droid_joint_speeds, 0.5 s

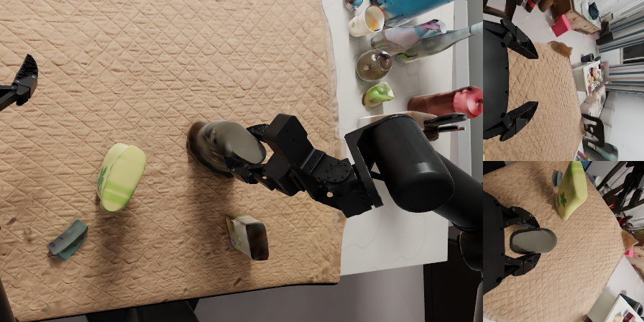R joints -48 -51 62 -129 -105 67 -49, 317 -75 201, 26 32 -91, 78 -63 0, 60. L joints 8 10 18 -115 -9 46 -40, 478 340 155, 78 -22 -59, -27 -96 0, 105. Camera 304 187 851, -2 -38 -93, 1 -93 38

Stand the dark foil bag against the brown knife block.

[-0.17, -0.03, -0.04, -0.06, -0.42, 0.02, -0.26, 0.82, 0.00, 0.00, 0.00, 0.00, 0.00, 0.00, 0.00, 0.00]
